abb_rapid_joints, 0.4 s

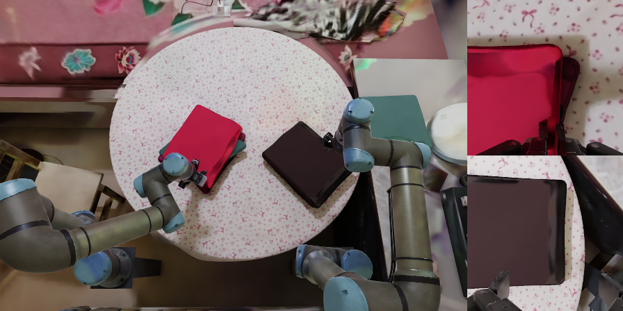R joints 83 -104 105 -86 -98 -140, 370 -404 297, -12 -12 -99, -71 -68 17, 88. L joints 30 -87 128 -139 -85 -120, 365 143 90, 15 -8 -99, -86 48 -17, 10. Camera -2 0 1355, 34 -2 -94, 0 -100 2
T_ROB_R: MoveAbsJ [83.0,-104.0,105.2,-85.8,-97.6,-139.7], vmax, fine, tool0;
T_ROB_R: g_MoveTo 87.6;
T_ROB_L: MoveAbsJ [29.8,-87.3,127.6,-139.5,-84.7,-119.8], vmax, fine, tool0;
T_ROB_L: g_MoveTo 9.8;

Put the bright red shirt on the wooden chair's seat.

T_ROB_R: g_MoveTo 87.4;
T_ROB_L: MoveAbsJ [30.1,-89.0,125.8,-136.0,-84.8,-119.5], vmax, fine, tool0;
T_ROB_L: g_MoveTo 0.0;
